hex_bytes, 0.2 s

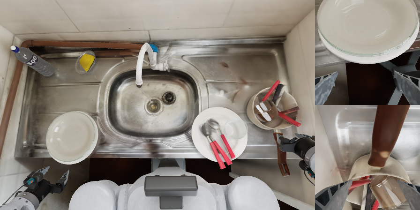R 450 748 38, 0 88 47, -100 1 -3, 64. L -445 806 -103, 8 85 51, 99 1 -17, 83. Camera 880, -5 98 21, 100 5 0

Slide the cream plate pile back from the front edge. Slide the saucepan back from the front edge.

80880F98A8128568163AB7DF7FD9637ED74B7F0000
